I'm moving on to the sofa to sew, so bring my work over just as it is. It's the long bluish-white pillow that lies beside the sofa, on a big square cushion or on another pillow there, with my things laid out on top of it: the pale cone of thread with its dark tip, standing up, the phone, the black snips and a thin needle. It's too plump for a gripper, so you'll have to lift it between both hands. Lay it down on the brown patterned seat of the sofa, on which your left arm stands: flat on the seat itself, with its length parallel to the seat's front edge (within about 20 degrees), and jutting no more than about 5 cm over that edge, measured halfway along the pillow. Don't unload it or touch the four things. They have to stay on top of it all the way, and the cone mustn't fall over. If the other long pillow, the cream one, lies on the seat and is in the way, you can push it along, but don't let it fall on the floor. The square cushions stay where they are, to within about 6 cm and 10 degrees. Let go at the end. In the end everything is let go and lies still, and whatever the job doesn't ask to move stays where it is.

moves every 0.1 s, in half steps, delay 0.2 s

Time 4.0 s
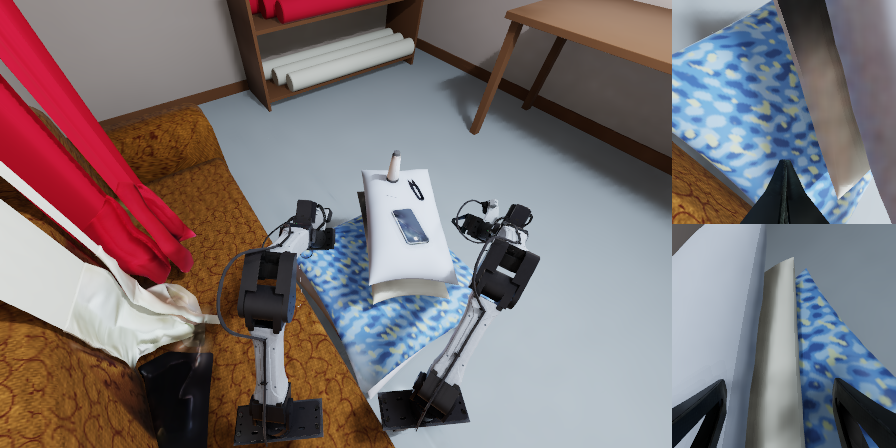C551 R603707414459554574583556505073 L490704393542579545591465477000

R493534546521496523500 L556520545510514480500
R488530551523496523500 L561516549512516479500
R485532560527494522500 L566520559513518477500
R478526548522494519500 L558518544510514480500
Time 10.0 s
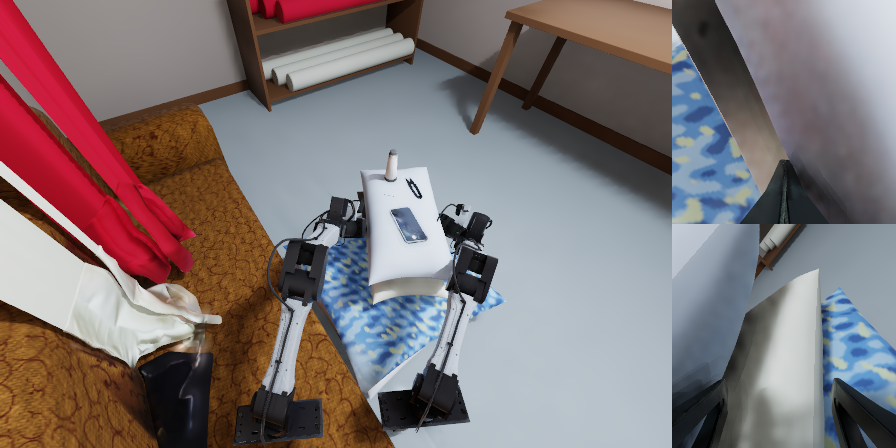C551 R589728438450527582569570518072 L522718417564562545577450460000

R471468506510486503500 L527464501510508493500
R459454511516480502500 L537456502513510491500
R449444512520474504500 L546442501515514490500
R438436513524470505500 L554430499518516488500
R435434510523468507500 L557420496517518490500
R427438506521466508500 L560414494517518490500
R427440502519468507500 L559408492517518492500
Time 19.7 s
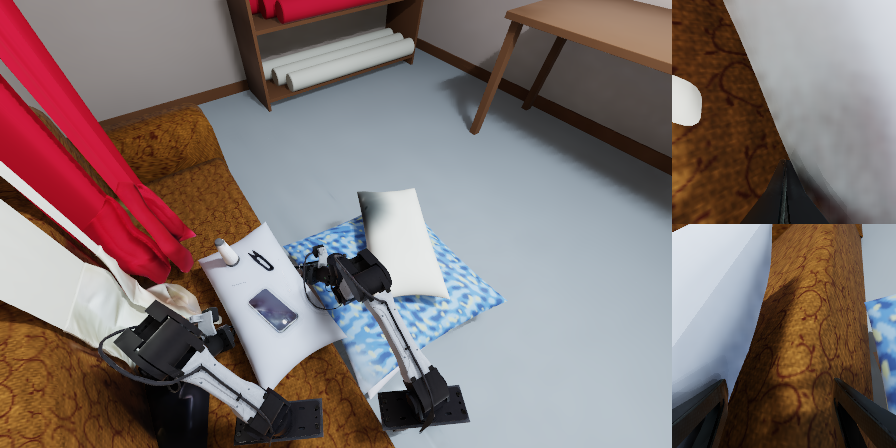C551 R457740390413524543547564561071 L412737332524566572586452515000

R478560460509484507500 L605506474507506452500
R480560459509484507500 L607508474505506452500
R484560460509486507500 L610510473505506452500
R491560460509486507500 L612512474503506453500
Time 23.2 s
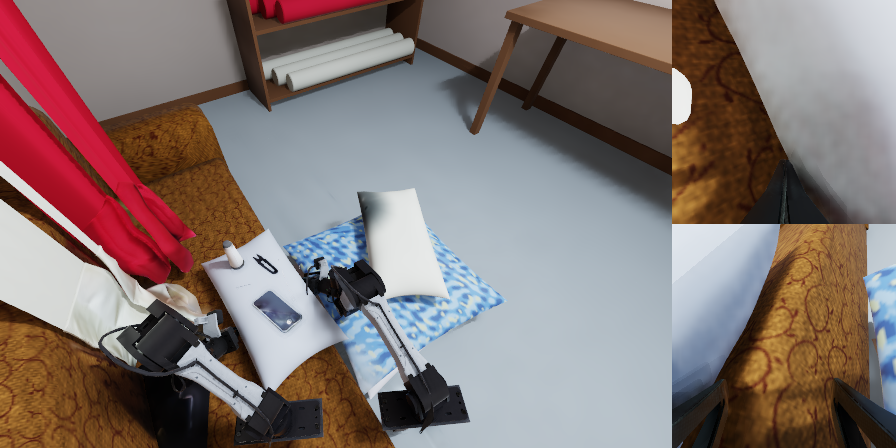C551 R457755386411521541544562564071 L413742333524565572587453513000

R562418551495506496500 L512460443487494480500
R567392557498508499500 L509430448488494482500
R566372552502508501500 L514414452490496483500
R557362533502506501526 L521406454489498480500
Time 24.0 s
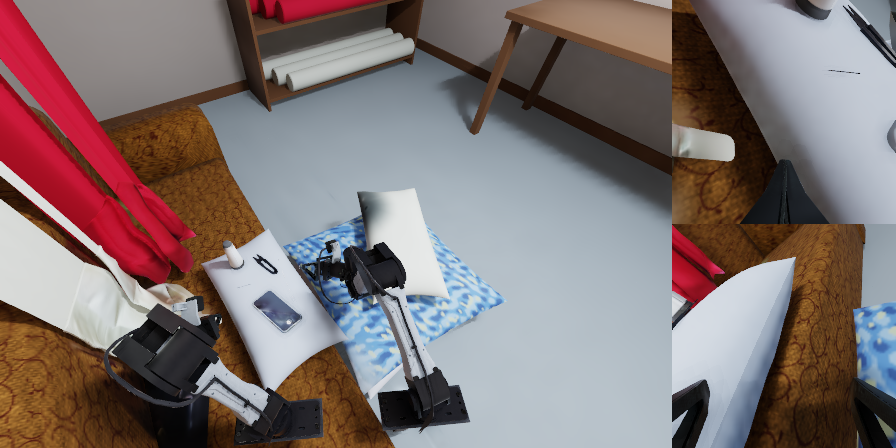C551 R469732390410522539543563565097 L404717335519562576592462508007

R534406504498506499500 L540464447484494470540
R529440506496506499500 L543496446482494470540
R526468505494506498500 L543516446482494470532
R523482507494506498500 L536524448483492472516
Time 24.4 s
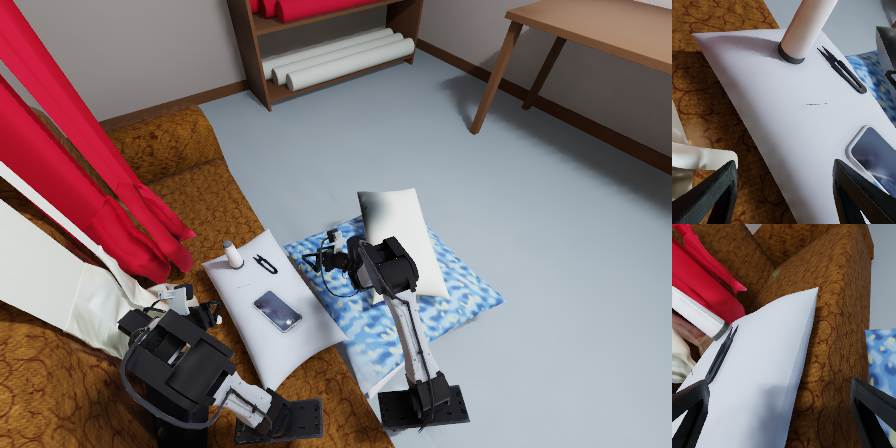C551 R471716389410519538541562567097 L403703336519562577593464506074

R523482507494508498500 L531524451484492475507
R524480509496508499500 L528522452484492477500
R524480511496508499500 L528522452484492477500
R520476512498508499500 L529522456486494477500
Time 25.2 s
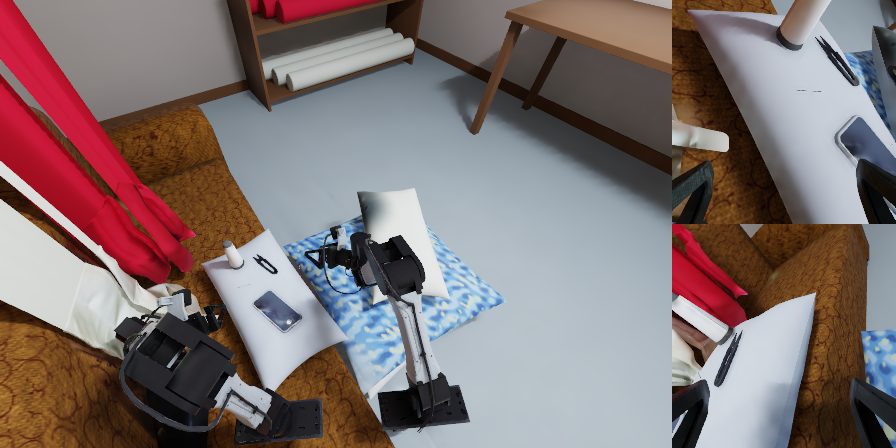C551 R474712390410521539543563565097 L405704331522563574589456511098

R501506502 L506506493
L501504496
L499504498
L498504499
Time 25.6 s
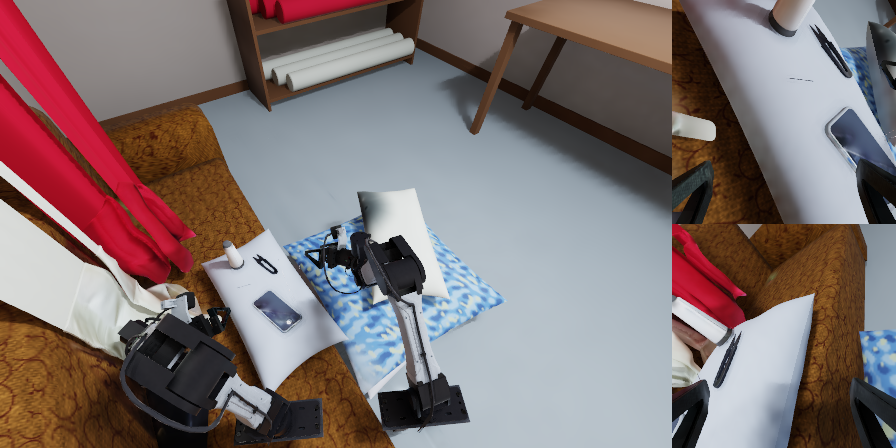C551 R474712390411521540544563565097 L408704330525564573587452511098

L496504499
L498504499
L498504499
hold
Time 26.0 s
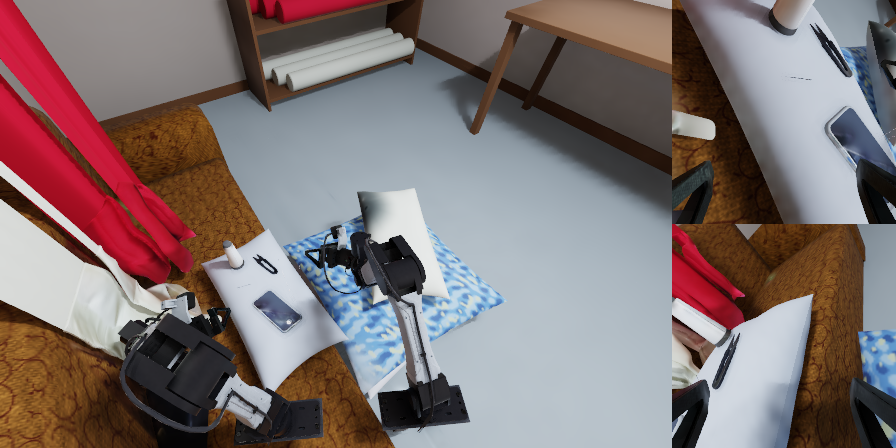C551 R474712390411521540544563564097 L408705330525564573587452512098

hold
hold
hold
hold
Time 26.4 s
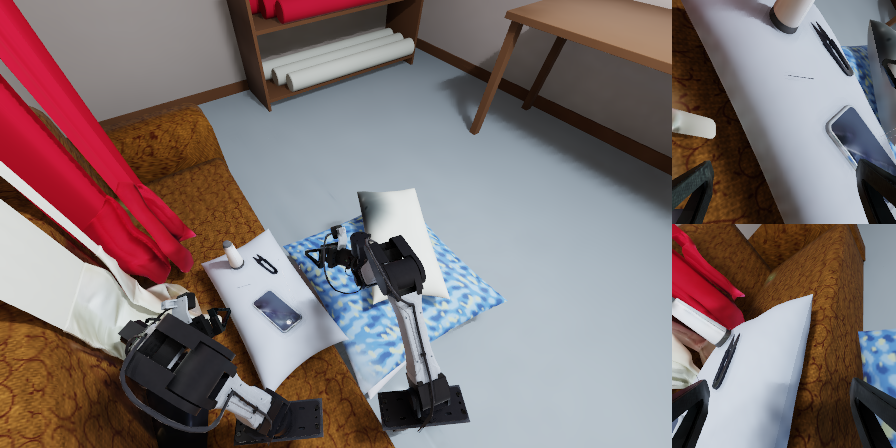C551 R474712390411521540544563564097 L408705329525564572587453512098

hold
hold
hold
hold
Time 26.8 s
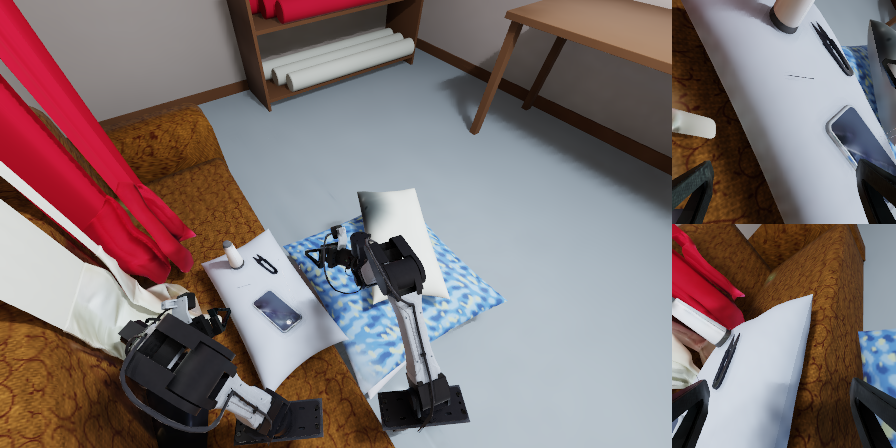C551 R474712390411521540544563564097 L408705329525564572587453512098

hold
hold
hold
hold
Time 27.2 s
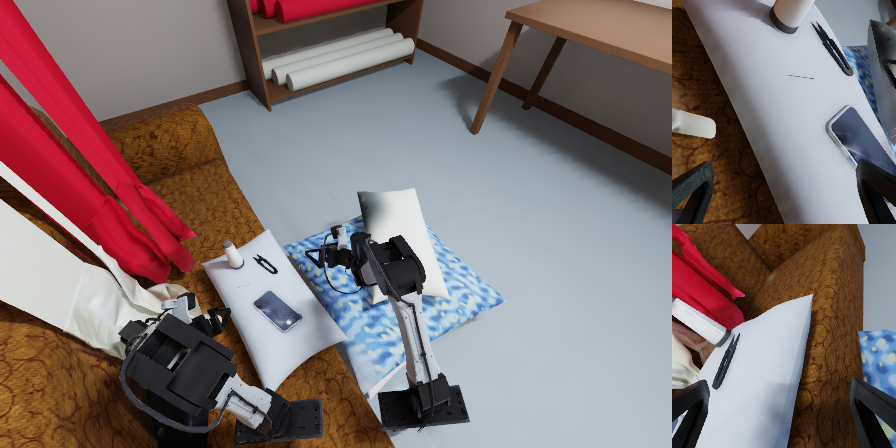C551 R474712390411521540544563564097 L408705329525564572587453512098

done
